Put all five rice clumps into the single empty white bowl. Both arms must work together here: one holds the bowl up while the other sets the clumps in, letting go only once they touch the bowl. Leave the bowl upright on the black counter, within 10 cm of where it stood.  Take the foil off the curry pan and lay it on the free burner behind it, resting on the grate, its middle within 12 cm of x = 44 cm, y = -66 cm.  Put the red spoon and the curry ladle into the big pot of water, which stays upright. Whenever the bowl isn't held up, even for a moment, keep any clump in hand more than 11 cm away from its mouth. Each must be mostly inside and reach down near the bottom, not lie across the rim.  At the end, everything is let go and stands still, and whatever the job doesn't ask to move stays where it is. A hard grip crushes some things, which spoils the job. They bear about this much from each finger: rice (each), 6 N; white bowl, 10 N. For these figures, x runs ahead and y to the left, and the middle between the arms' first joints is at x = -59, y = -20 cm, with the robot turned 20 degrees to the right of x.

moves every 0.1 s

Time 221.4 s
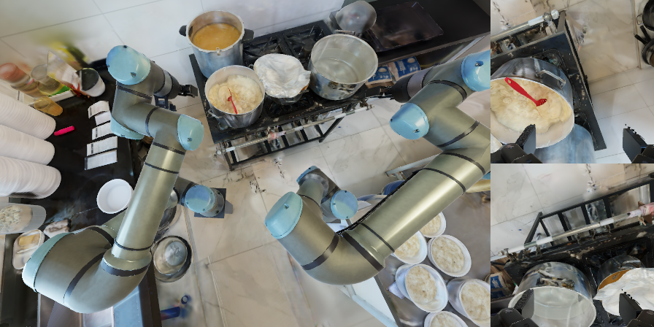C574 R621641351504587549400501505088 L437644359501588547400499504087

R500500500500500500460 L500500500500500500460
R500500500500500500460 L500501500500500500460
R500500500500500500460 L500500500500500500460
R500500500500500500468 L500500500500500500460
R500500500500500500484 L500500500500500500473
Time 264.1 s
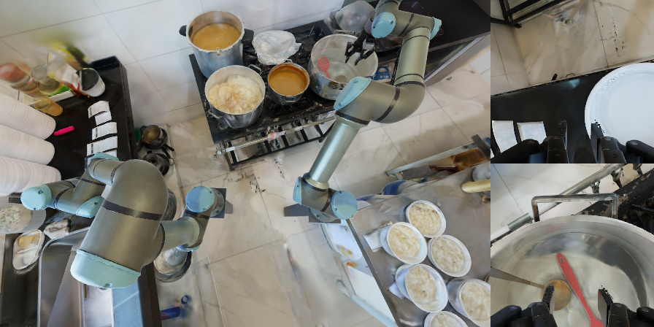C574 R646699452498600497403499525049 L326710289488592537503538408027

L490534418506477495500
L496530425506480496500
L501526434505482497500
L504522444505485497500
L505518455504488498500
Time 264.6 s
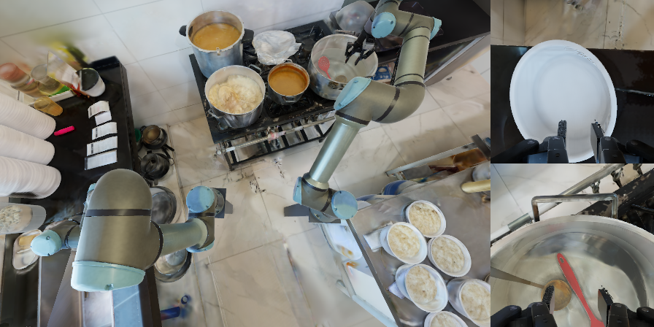C574 R646699452498600497403499525049 L324723255480589541535545418027

L505514467503491498500
L503508481501495499500
L502504492
L501501498
hold
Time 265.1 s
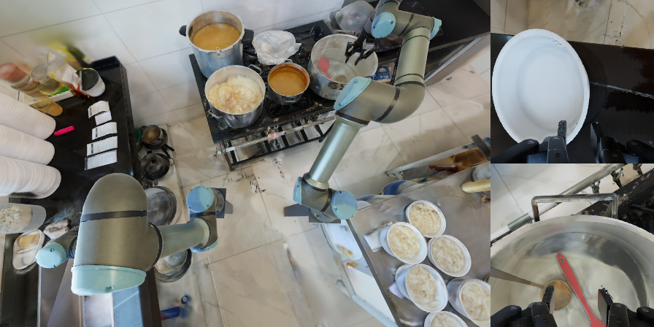C574 R646699452498600497403499525049 L325726248479589541541546421027

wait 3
L503511505
L510534515
L518554525
L520549523
L512526513
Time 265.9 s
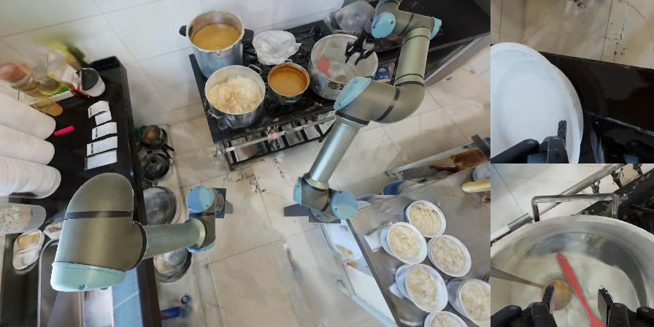C574 R646699452498600497403499525049 L330740254479589541541546421027

L504507503
hold
hold
hold
L500501500500500500481
L500501500500500500481
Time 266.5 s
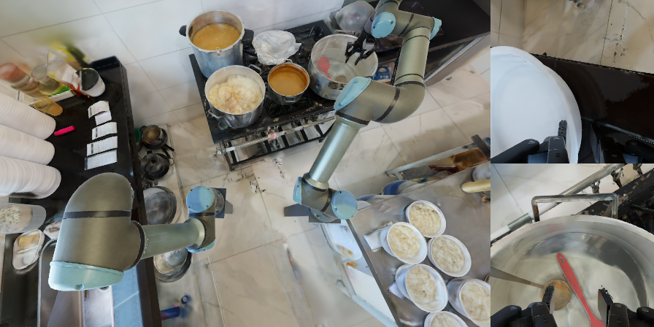C574 R646699452498600497403499525049 L331742255479589541541546421019

L500501500500500500482
hold
hold
hold
L501484503
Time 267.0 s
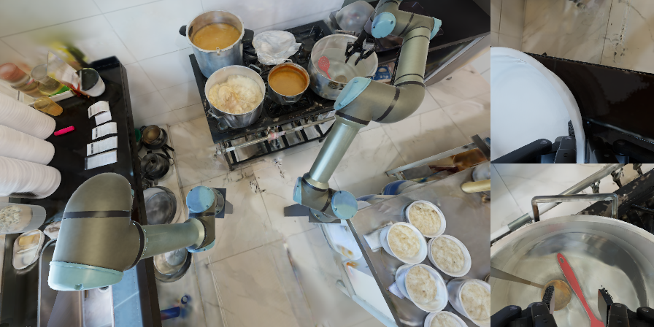C574 R646699452498600497403499525049 L331742255479589541541546421008

L504455509
L506442512
L503459509
L500487503
L498498501
